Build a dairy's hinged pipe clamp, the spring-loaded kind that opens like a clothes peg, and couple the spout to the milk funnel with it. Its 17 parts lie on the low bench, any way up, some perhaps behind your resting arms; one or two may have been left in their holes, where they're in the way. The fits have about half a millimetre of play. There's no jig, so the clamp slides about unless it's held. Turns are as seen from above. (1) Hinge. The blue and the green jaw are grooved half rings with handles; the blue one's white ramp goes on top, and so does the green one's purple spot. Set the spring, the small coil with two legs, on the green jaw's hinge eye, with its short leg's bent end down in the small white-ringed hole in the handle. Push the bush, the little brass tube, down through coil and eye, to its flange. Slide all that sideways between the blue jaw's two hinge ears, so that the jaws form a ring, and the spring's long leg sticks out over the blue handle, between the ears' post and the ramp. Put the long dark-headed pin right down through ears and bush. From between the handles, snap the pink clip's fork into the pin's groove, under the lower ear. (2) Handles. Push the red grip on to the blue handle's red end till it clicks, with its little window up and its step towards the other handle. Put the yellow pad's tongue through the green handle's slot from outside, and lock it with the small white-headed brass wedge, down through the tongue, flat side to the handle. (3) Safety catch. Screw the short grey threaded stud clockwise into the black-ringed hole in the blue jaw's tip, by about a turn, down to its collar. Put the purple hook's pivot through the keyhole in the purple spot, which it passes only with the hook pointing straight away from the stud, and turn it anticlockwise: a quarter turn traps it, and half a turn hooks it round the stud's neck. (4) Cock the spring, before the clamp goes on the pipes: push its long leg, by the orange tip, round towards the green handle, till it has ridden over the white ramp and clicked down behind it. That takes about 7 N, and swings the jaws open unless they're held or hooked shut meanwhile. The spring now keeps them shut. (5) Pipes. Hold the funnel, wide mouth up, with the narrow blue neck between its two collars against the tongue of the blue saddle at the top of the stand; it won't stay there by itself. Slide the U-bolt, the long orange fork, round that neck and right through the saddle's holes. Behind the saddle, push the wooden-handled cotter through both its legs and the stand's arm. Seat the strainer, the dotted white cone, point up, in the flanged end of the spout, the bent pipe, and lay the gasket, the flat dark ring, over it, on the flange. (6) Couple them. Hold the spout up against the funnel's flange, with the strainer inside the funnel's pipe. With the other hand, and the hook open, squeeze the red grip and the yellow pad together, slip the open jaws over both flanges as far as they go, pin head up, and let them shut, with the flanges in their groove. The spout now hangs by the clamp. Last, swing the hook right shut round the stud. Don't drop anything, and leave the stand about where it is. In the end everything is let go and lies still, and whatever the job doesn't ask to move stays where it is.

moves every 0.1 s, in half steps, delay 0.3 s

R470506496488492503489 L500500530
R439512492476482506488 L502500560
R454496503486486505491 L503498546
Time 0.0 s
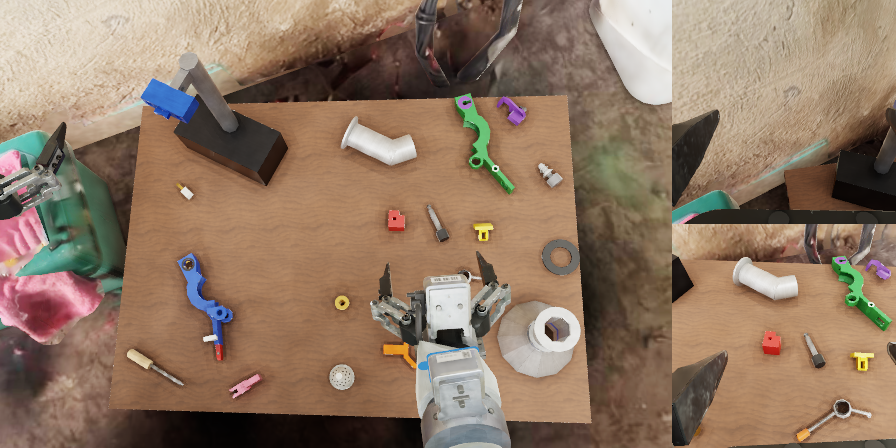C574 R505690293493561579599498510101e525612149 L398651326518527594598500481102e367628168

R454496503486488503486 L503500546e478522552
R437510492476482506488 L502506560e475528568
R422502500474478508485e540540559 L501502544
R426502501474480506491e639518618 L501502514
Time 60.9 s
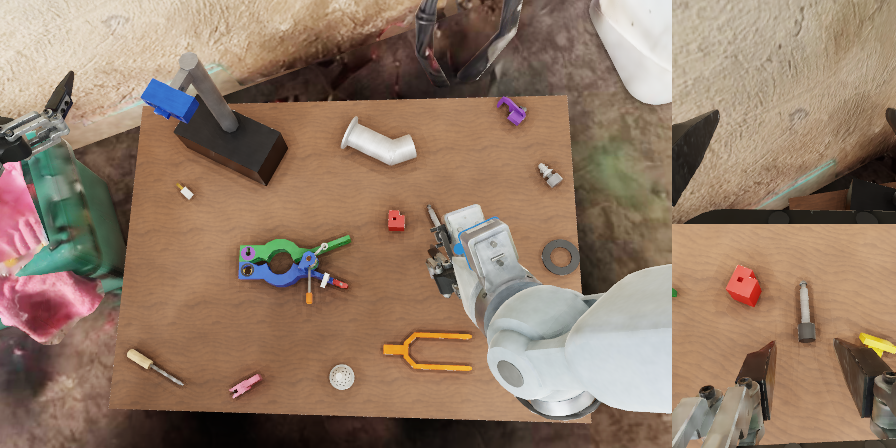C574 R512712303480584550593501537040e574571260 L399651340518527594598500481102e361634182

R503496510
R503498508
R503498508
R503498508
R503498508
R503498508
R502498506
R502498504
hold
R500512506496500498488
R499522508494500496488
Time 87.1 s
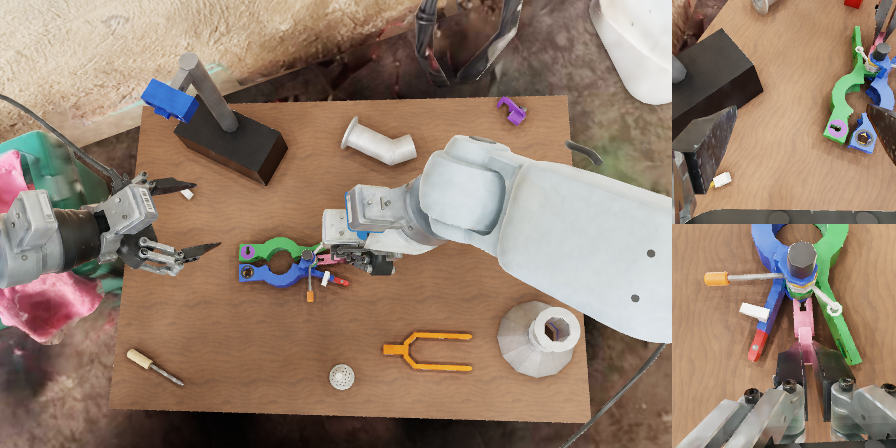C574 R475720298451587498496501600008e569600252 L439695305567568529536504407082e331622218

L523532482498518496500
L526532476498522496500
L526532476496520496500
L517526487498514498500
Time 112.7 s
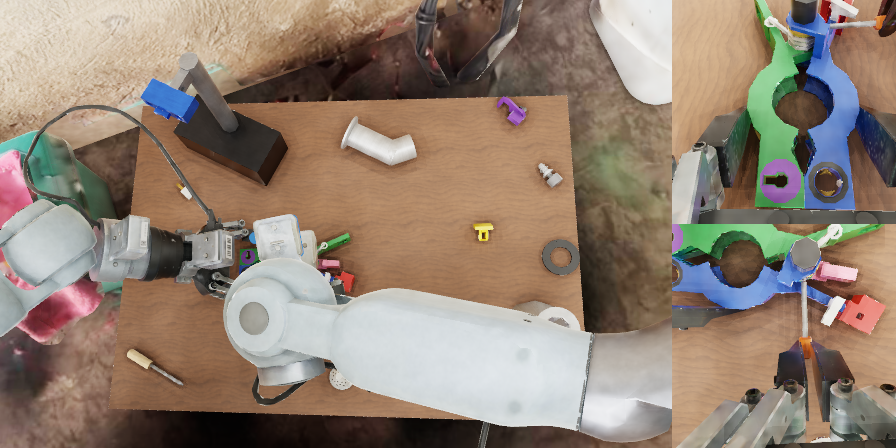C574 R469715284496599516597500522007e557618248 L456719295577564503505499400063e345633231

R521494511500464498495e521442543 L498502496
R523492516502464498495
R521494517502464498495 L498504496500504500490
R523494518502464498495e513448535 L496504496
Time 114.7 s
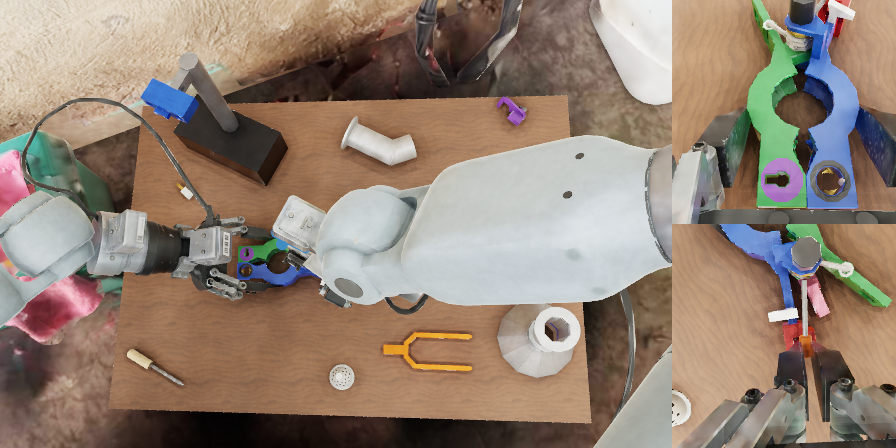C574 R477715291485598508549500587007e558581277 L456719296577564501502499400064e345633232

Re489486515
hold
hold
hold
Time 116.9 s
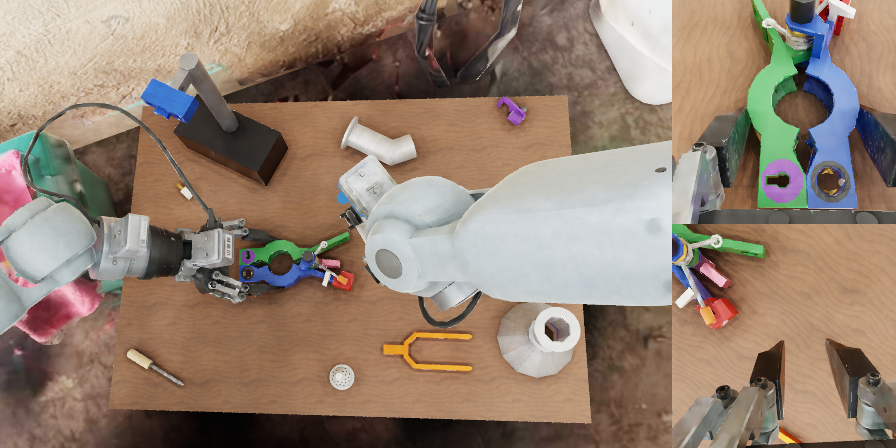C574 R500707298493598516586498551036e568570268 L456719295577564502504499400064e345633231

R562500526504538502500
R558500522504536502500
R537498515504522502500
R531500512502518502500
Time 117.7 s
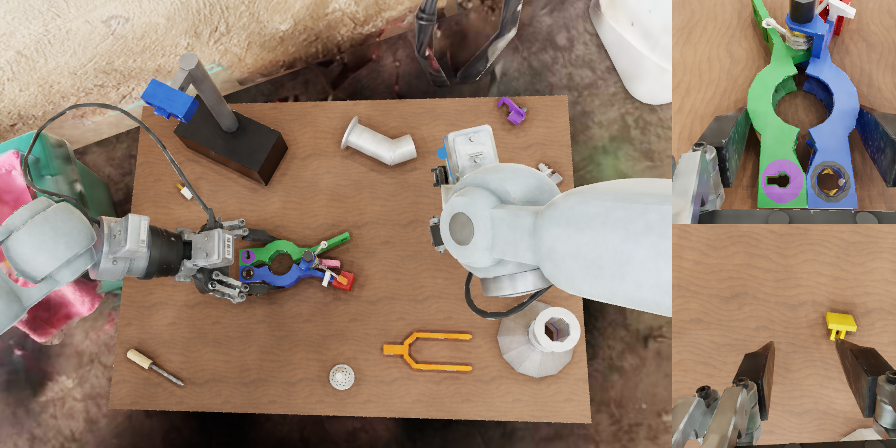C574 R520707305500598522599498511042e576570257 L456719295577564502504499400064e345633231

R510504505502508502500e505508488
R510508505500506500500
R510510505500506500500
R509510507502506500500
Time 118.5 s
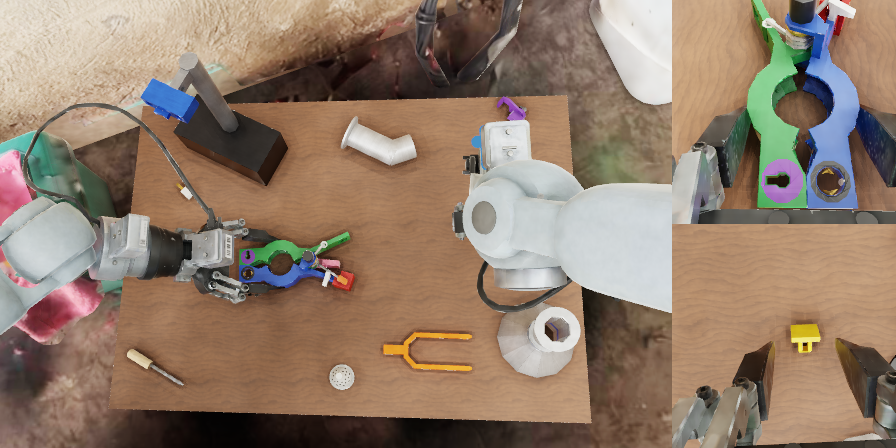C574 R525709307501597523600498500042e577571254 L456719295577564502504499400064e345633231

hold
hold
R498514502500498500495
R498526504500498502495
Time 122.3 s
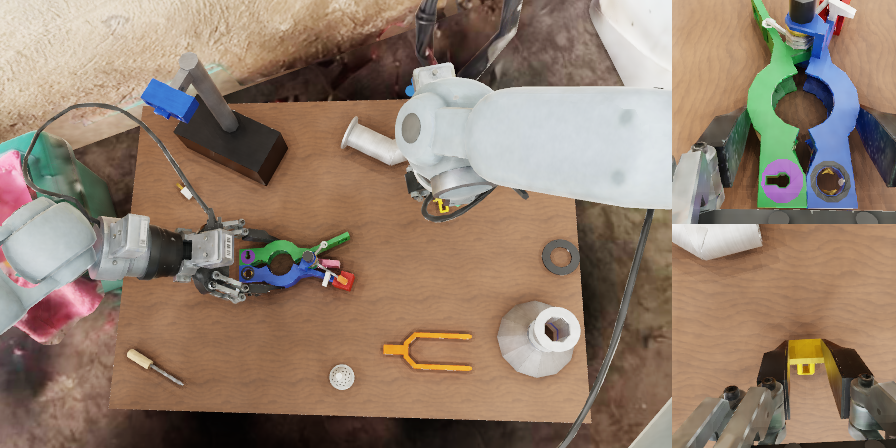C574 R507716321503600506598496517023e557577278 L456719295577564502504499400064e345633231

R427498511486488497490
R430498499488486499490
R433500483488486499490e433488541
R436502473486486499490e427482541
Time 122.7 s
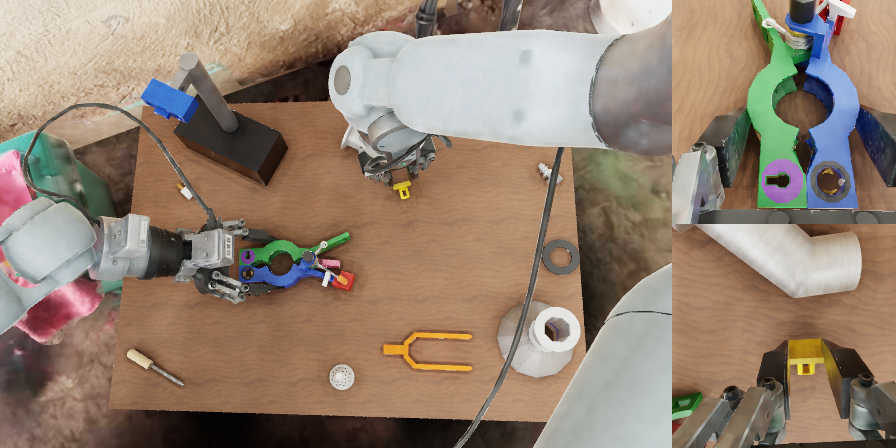C574 R492716324505600497596496527023e544578288 L456719295577564502504499400064e345633231

R448498476488486497490
R462498479490490497490
R468500478492492499490
R473500482494494500490e459482517
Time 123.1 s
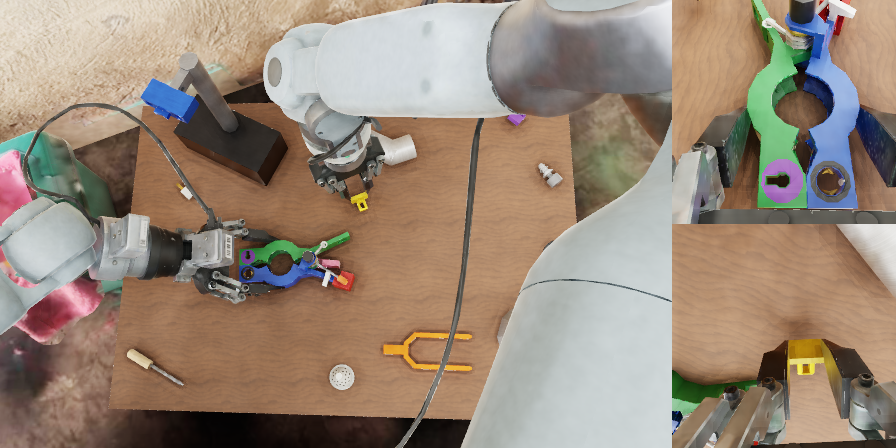C574 R481716318506599488594498535023e533578294 L456719295577564502504499400064e345633231

R477500484494496500490e459478519
R486498495498496498490
R494498500
R496504498
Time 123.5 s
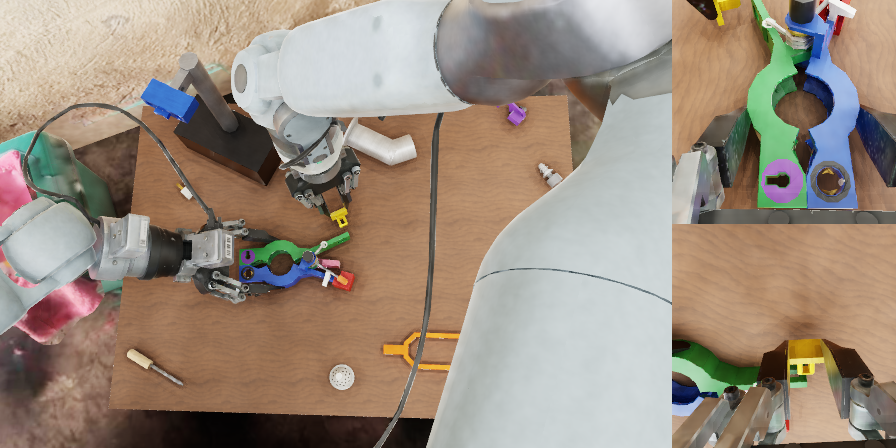C574 R474716313507598483592500540023e526577297 L456719295577564502504499400064e345633231

R496510498498498500490e480496505
R496514496e476496508
R500512498
R500510500
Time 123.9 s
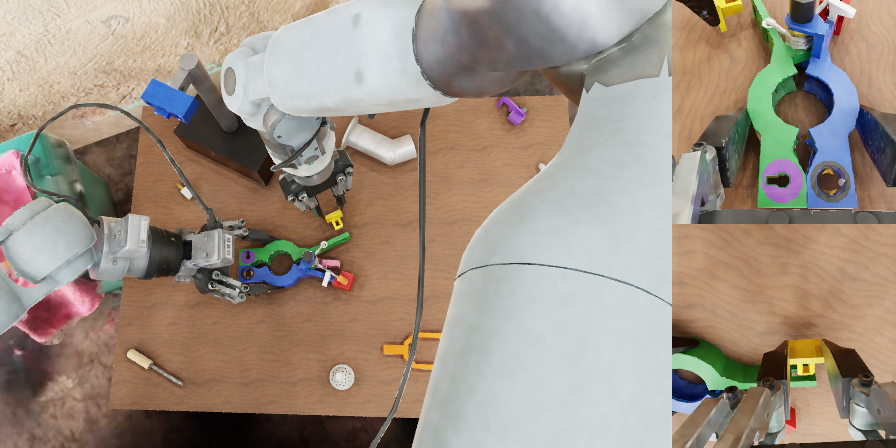C574 R473718312508598482591501541023e523576298 L456719295577564502504499400064e345633231

R496506500
R496502500
hold
hold
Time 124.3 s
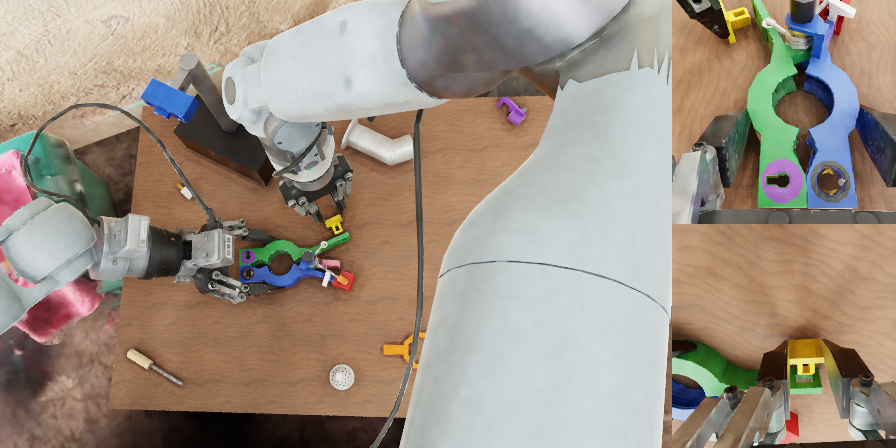C574 R473719312508598482591500541023e521576299 L456719295577564502504499400064e345633231

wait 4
R502500498
R502500496
R504500494498500500490
R504500494
R503500492
R506500494e492490503
R506500494e492490505
R507500491
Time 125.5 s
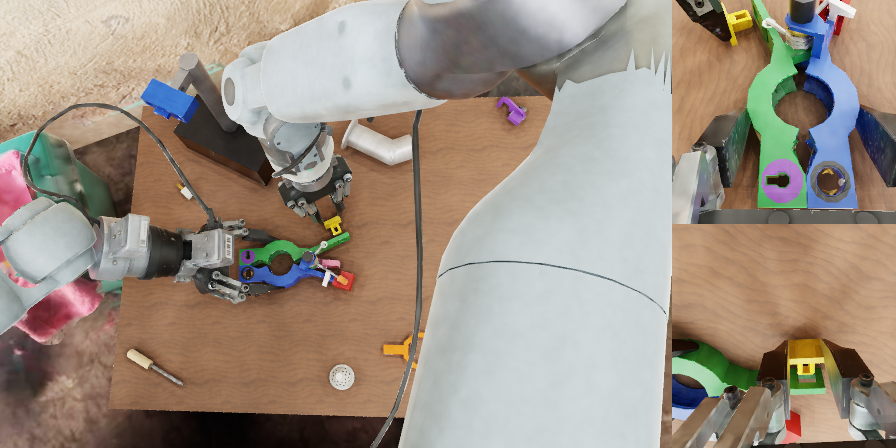C574 R473719312507598482591501541023e520576299 L456719295577564502504499400064e345633231

R505500492
R503500492
R505500492
R505500490
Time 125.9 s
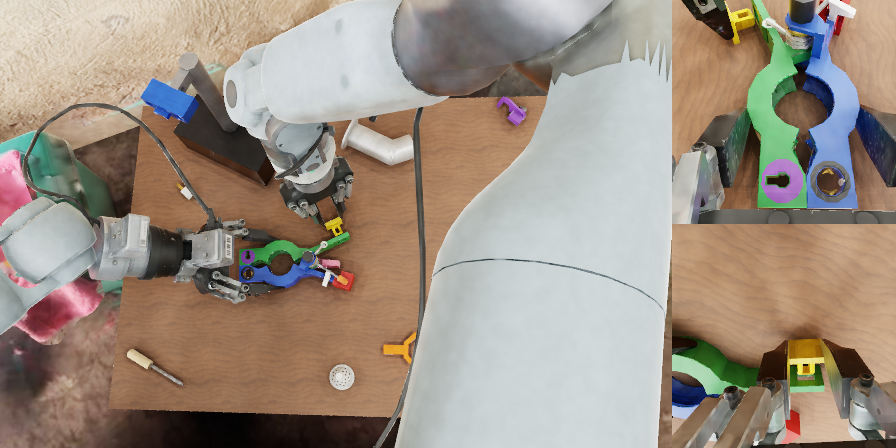C574 R474719311508598482591501541023e520575299 L456719295577564502504499400064e345633231

R507500489
R507500489
R505500492
R504500494
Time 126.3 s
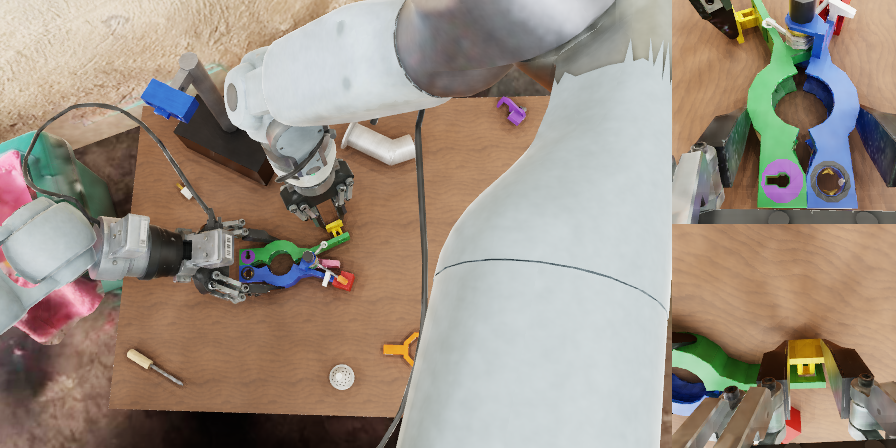C574 R474719310508598482591501541023e520574299 L456719295577564502504499400064e345633231

R504502494
R504500494
R504500496
R502502496
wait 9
R504500494
R505500490
R507500485
R509500483
R509500483
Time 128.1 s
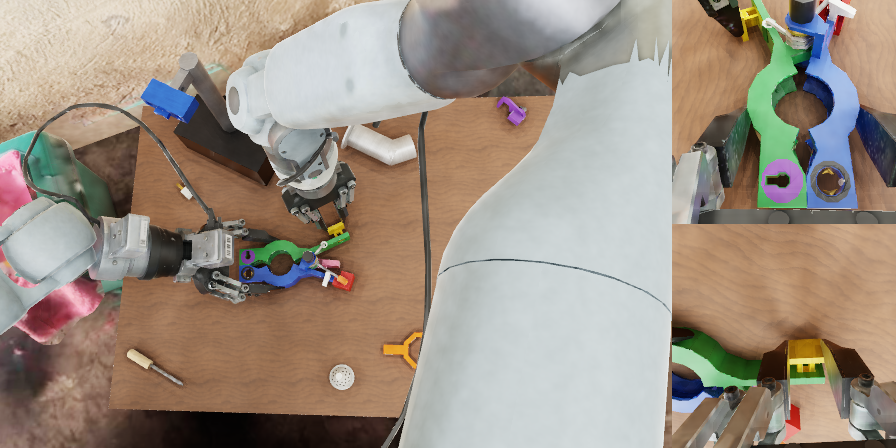C574 R475719309508598482591500541023e521574299 L456719295577564502504499400064e345633231

R507500485
R504500494
R500500502
hold
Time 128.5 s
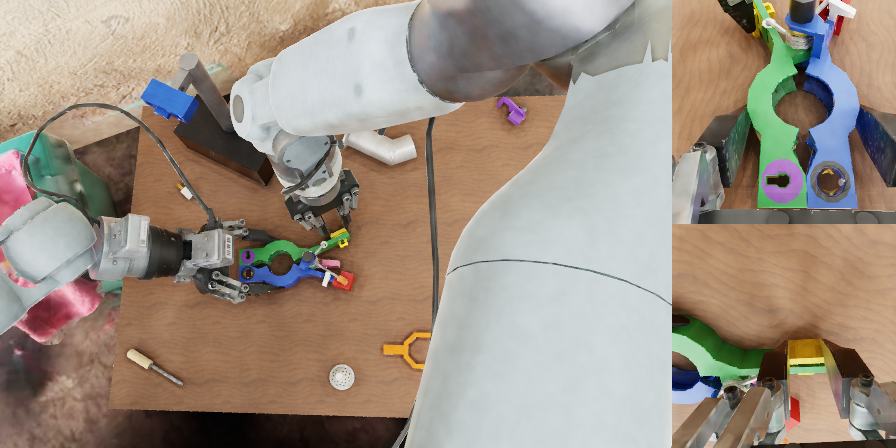C574 R476719307508598482591501541023e522574299 L456719295577564502504499400064e345633231

hold
hold
hold
R500500502502500500514 L500500500500500500517
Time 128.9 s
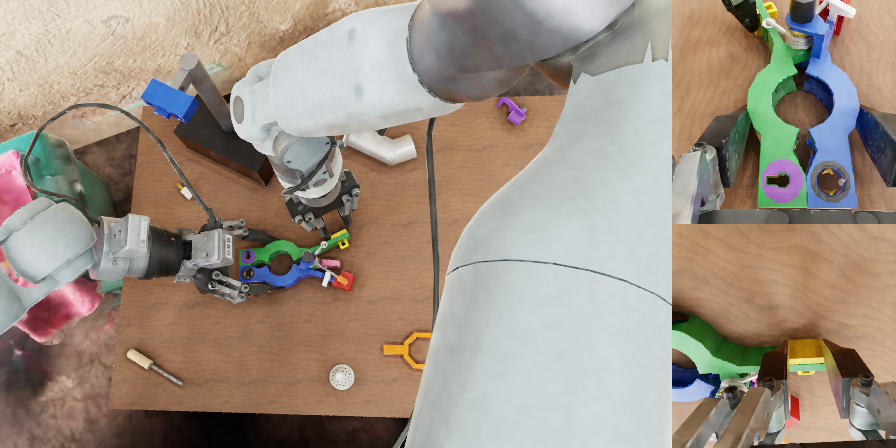C574 R476719307508598482591501541023e522574299 L456719295577564502504499400064e345633231

R500500502502500500509 L500500500500500500517
R500500502500500500506 L500500500500500500514
R496496504
R496496506
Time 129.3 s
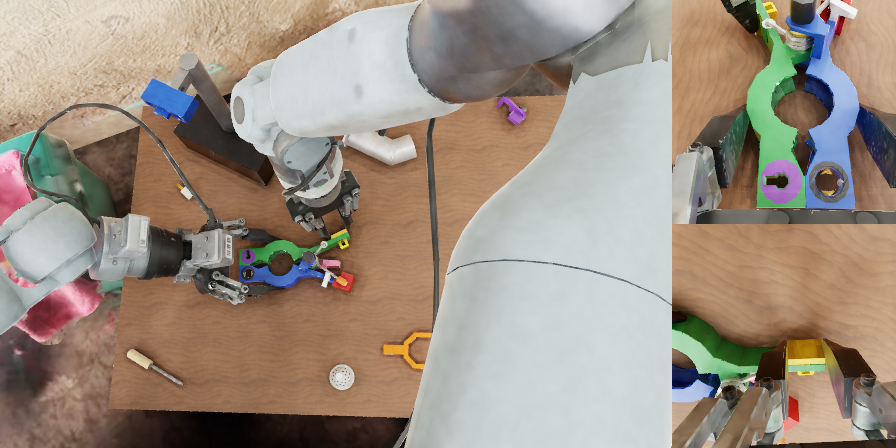C574 R476720306508598482591500541031e522574299 L456719295577564502504499400077e345633231

R496496506
R496496506
R496496506
R493470509502500502500 L488476499
R489446511504500504500 L478454500
R469456516513496511500 L461448489505506512481
R451480516521494519500 L452452473510512521481
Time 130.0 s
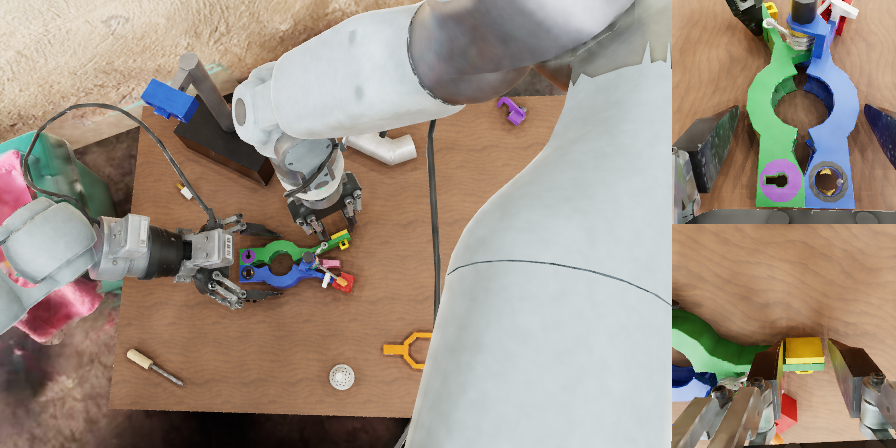C574 R476719306508598481591500541031e523573298 L455718295577564502504499400080e343631231

R460492501515494515500 L470460474507512516487
R460494499515494515506 L469478466505514516500
R451494510522494521506 L451490459506518524500
R460494503515496517500 L456492469505514520500
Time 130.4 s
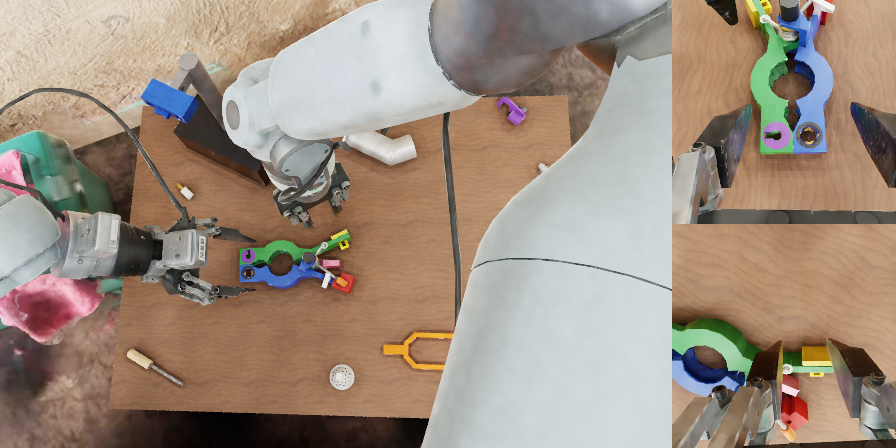C574 R470713309500600492590504544031e527569298 L447709292570572501499503400062e336625230

R462496499515494515500 L462490469505514518492
R452494507521494519500 L449498460506516522492
R460496499515496515500 L456496467503514518495
R462496499515494515500 L457496465503516520492
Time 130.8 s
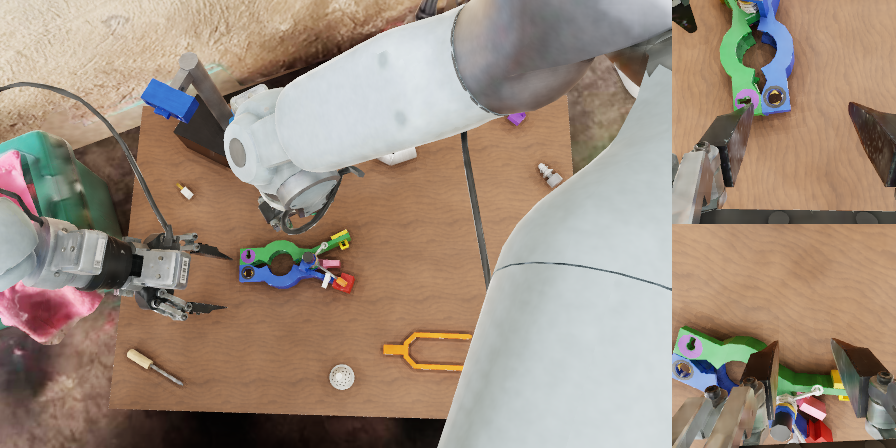C574 R462713312488599506587507549037e530570296 L437708285558582498488506401060e330619230

R454494507521494517500e519530489 L447498462506518524493
R466498500517496513500e517530489 L457496465503514518495
R460498497517496515506 L457498465503514518493
R452494507523494518506 L445498462506518524494
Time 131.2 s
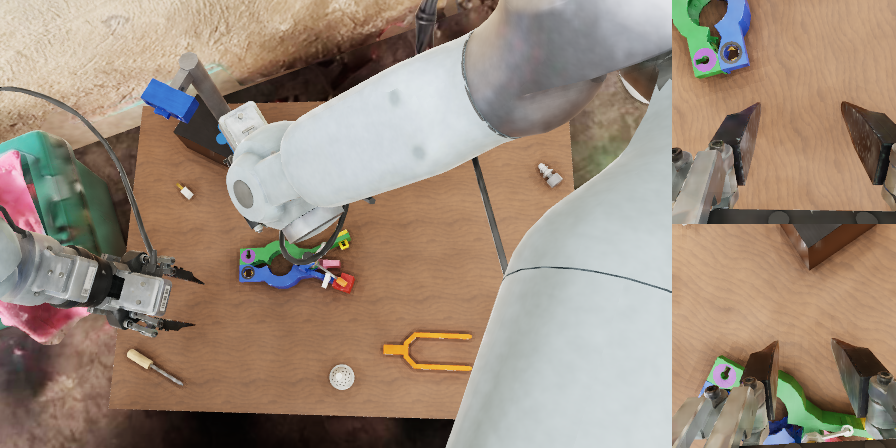C574 R453712314477595520584509554037e532573295 L426708279543590495476506403049e325614231

R466498498517496513500 L457496463503514520500
R466500498515496513500 L459496463503514518500e491488493
R454496507521494517500 L445498460504518524500e489486491
R464500503517496513500 L455498463501514518500
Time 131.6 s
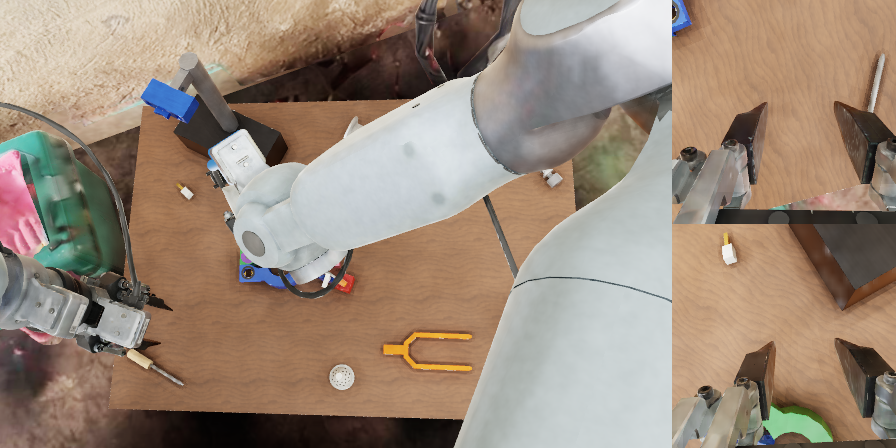C574 R444711316465588533581510558042e533580294 L415708271527596495464505407043e321608231

R462502505521496513500e495544488 L472510472499510512500
R453496513527496516500e493554486 L470522478499510514500
R468500502515498511500 L481518483499506510500
R470500504515498509500 L495506492
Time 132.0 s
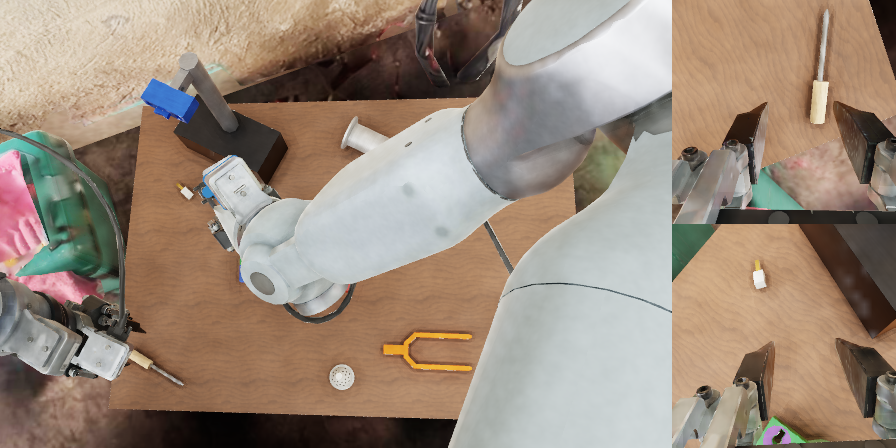C574 R436710318454577545577509563042e532586292 L407709265514599494455501411043e320607230

R467494512519498511500 Le503508486
R470502502515498511500 Le503508484
R478500506513498507500e499532486
R484504507508498503500e503528486
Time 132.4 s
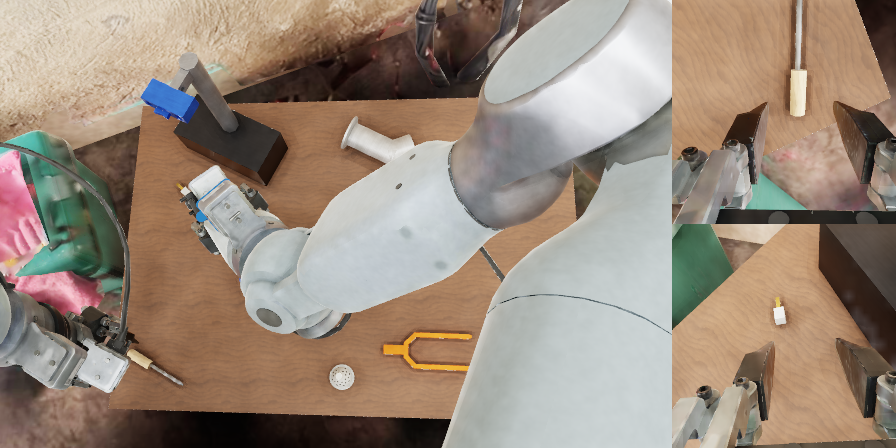C574 R429709319449568552575507565042e530592291 L405711264511599493453499412043e321607230

R488506507504500504500
R489506511504500504500
R485504509506500506500
R485504509506500506500 Le501506486
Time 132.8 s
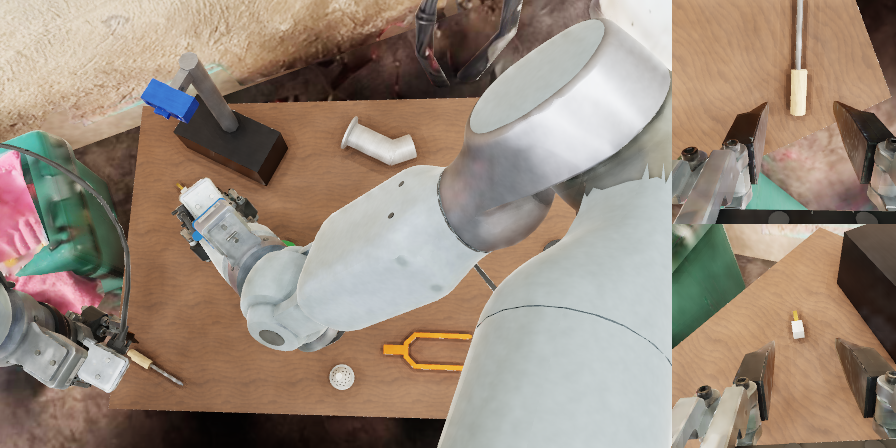C574 R426710319446563555574506567042e529598289 L405711264511599493454499411043e321608229

R488506507 Le503506486
R492502507e503514490
R494496504e507510491
R500496504
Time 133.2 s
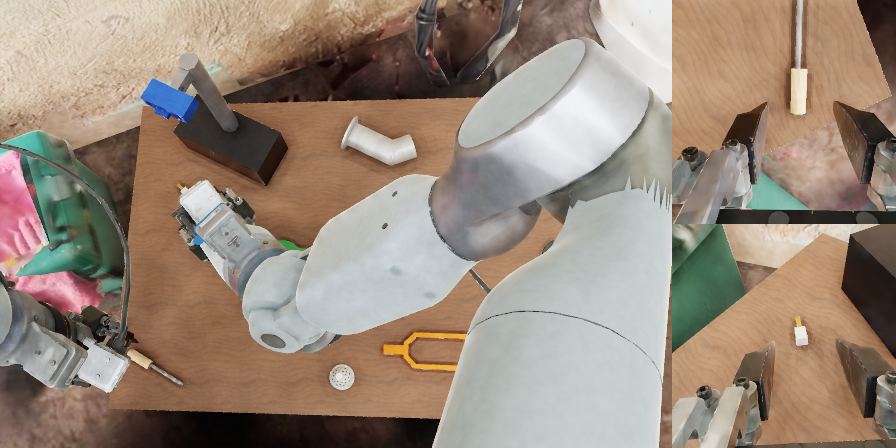C574 R424712320444560557574505567042e528601288 L405711264511599493453499411043e322609228

R498496504
R498496504
R498496504
R498496504
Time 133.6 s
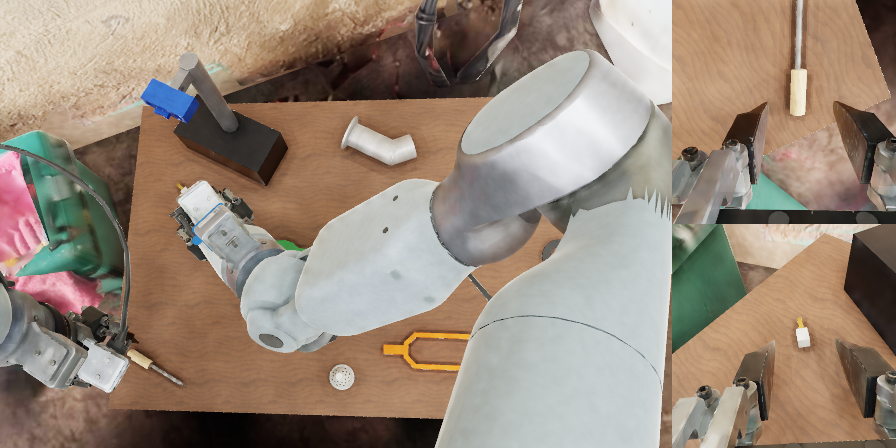C574 R423712321444560557574506567042e527602288 L405711264511599493454499411043e322609228

R498496502
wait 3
R493510511499494488481
R485520515498488478481
R481512521499488482487
R489514517499494490500e494508498
R495516512e505522488
R496516506
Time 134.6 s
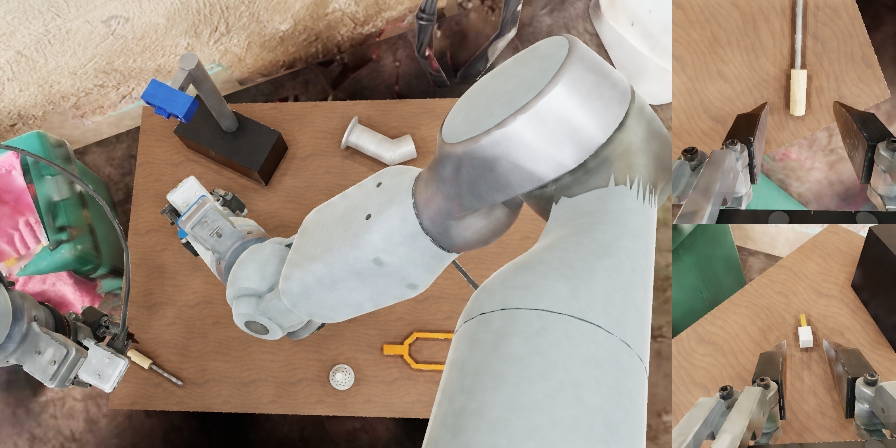C574 R421715323447567552569498572024e524601289 L405711264511599493454499411043e322609228

R496514506
R494514506
R492514505
R494508502e507518487
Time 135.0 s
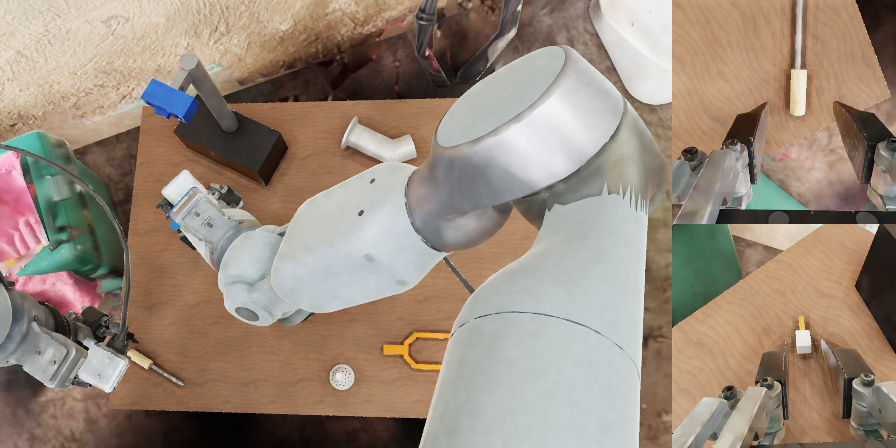C574 R420718324448567552569498572024e524603288 L405711264511599493454499411043e322609228

R496504504e513518485
R500504502
hold
hold
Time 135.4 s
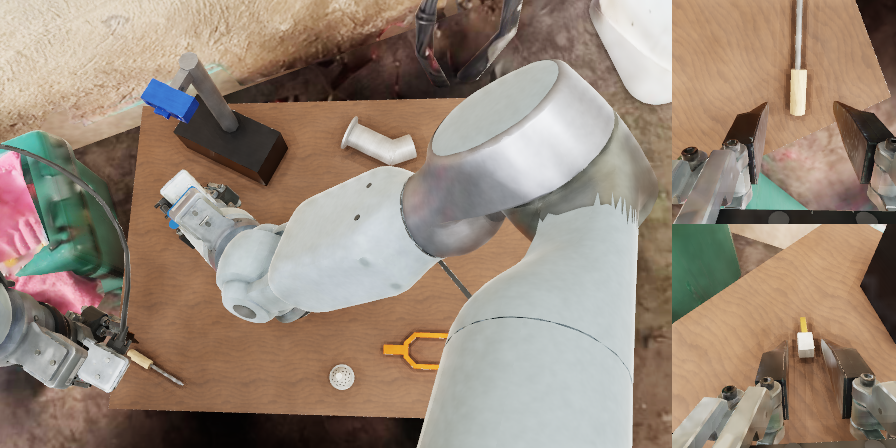C574 R419719325448567552569498572024e523605287 L405711264511599493454499411043e322609228

R500502500500498500477
R500502500500498500477
R502502502500500498487
R502500502500500498492
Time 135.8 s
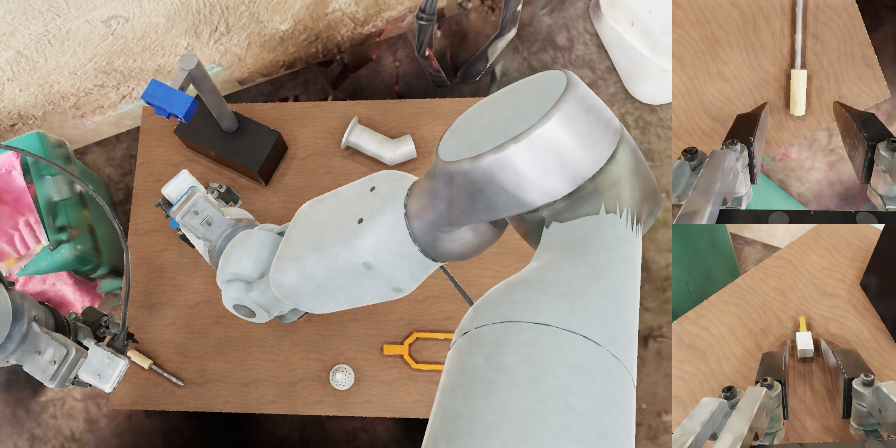C574 R419720325447567552569498573012e524606286 L405711264511599493454499411043e322609228

R502500500500500498492
R502502500500500500492
hold
hold
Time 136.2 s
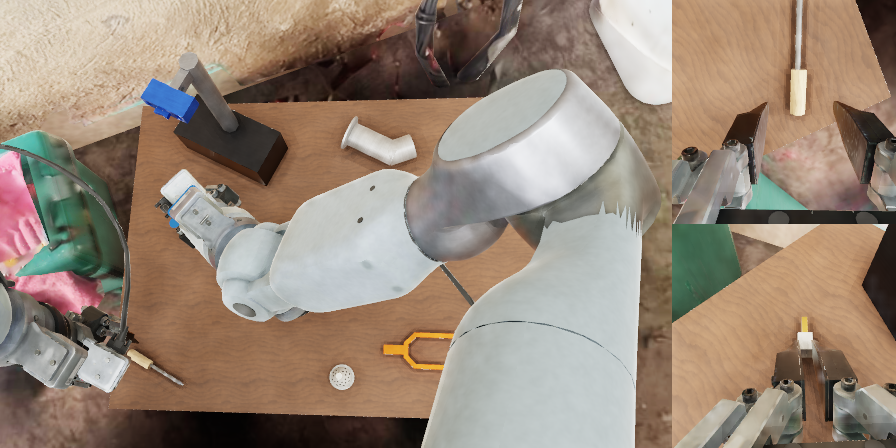C574 R419720325447567552569498573009e524606286 L405711264511599493454499411043e322610228

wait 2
R500500500500500500514 L498514500502502502483
R500500500500500500510 L498526500502502504483
R500500500500500500508 L500530496502502504488
L502520498
R500500500502500504500e513516485 L502516496
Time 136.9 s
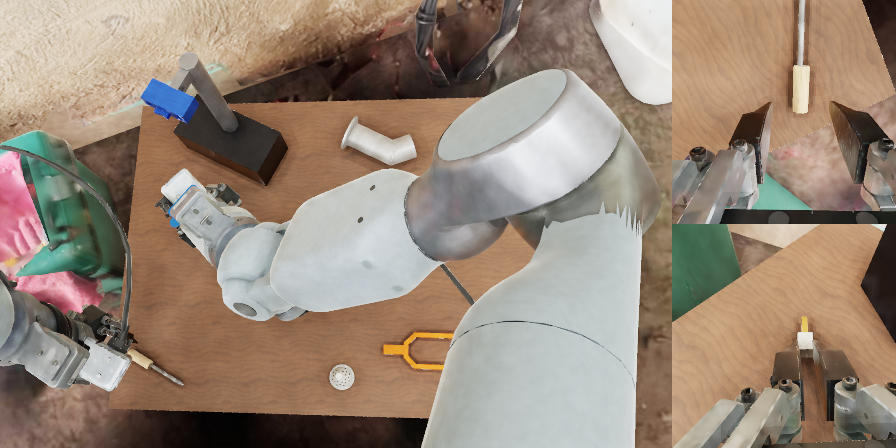C574 R419720325447567552569498573018e524606286 L405713264510599494453500412029e322610228

R500500500507500508500e517524479 L502516498e509516487
R502504500507502510500 L500516498e511516485
R500502500509502509500 L500514498
R502500500509500507500 L498514500
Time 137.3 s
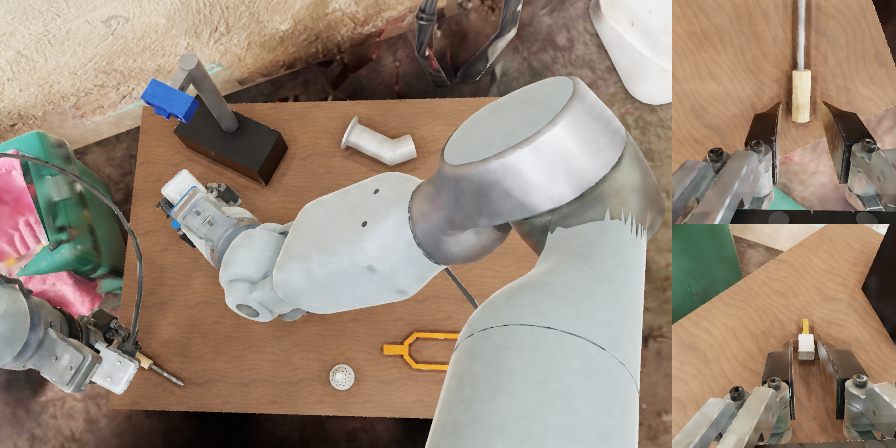C574 R419720325445564554568498573019e525608284 L405717264509599495452500412026e324613227

R502504498511500511500 L500510500
R502502500517500519500 L502506500
R506508496511500511500e508532469
R508512493e509516481 Le506506494
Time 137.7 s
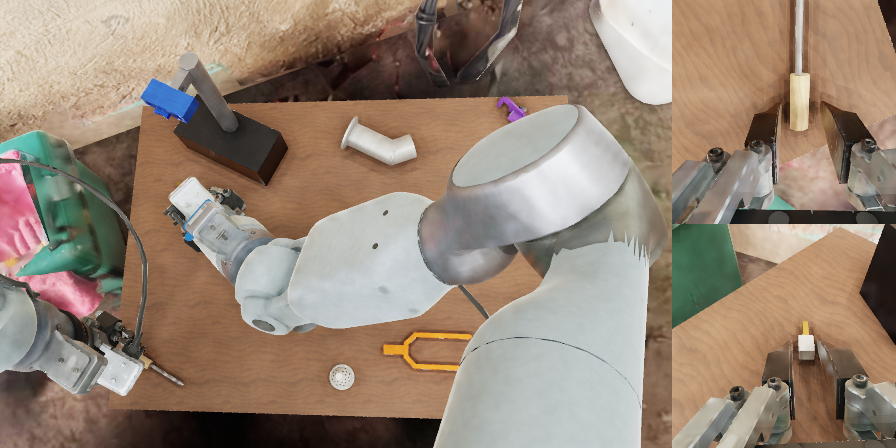C574 R418718326439553559569498573019e527613280 L405719264509599495452500412026e325615225

R500500502500502500482 L500502500500500500474e504506494
R498498504500500500482 L500500500500498500474
R498498502500500500490 L500500500500500500485
R498498502500500500493 L500500500500500500490
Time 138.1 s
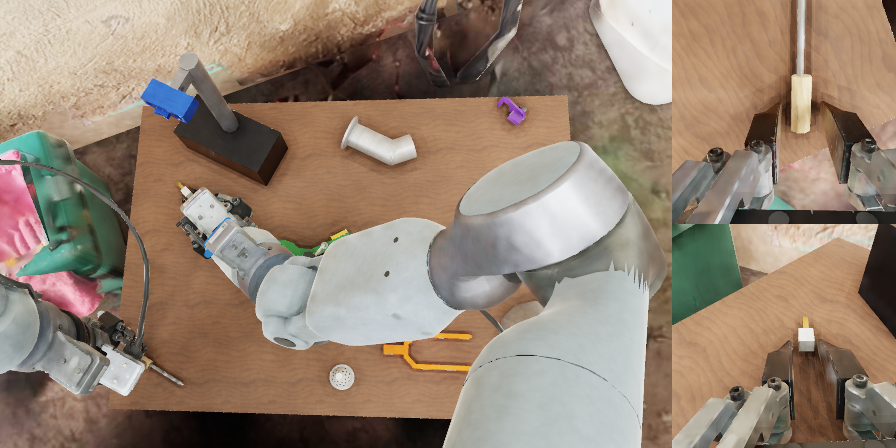C574 R419720325438550561569498572011e527616277 L405720264509599495452500412016e325615225

R498498502500500500493 L500500500500500500490
R498498502500500500493 L500500500500500500490
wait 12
R506474498494500496493 L502478502502492496490
R512450495488502495493 L502456504503486492490
R522436494479504491493 L505456510505478486490
R527442486471504486493 L507466510507470481490
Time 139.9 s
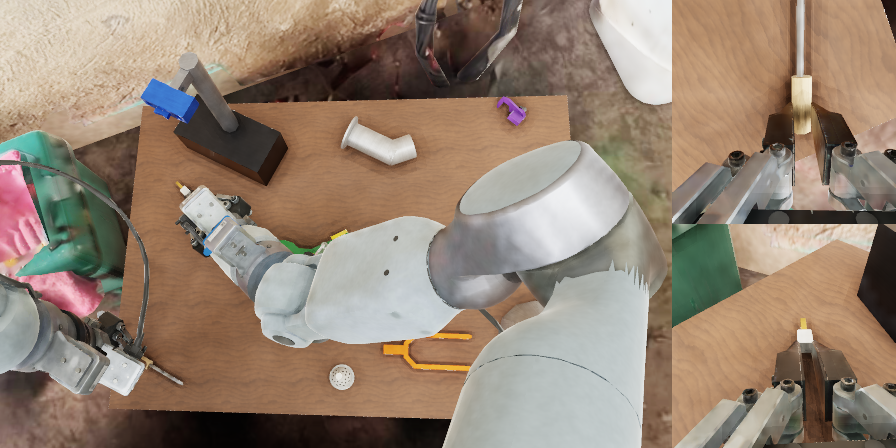C574 R420719324439553559569498573009e529613279 L405719264510599495454500411012e324614223

R535452483471504486493e551446508 L501472508507468481490e482472439
R537462483473504486493e546456499 L500470506507468481490e485472437
R549482478471506484493 L503470508507468481490
R551486482471508484493 L501472508505468482490
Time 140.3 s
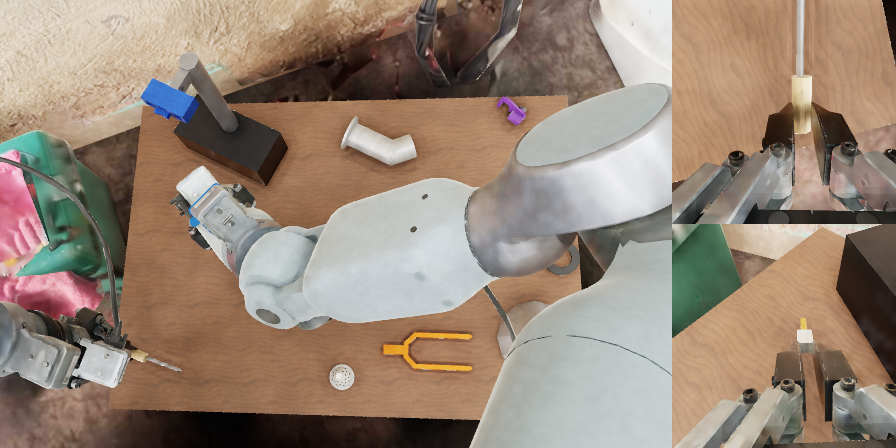C574 R426709323447569550571504570009e537603282 L406712266522598502473508404012e320608216

R557492484473508484493 L500472506503468480490
R557492484473506484493 L500472506503470480490
R561494482473508482493 L501472508500472478490
R559494486475508482493e516482497 L501472508500472476490e498474450
